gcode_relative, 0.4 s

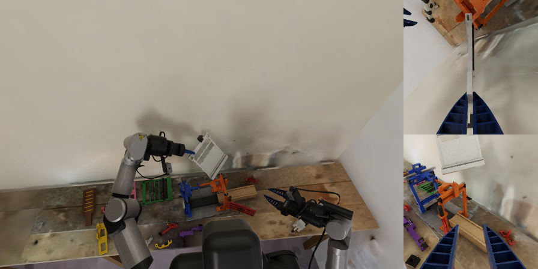R 328 -282 270, 67 67 -32, 71 -71 0, 34. L 521 58 387, 14 -80 -59, 58 54 -60, 6. Camera -65 41 1203, 65 -4 -76, -9 -100 -3

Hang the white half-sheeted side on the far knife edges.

T1 G91 G1 X0.0 Y0.0 Z0.0 A0.0 B0.0 C0.0 S35.0
T2 G91 G1 X8.3 Y24.0 Z-26.8 A8.2 B-9.5 C-7.8 S0.0
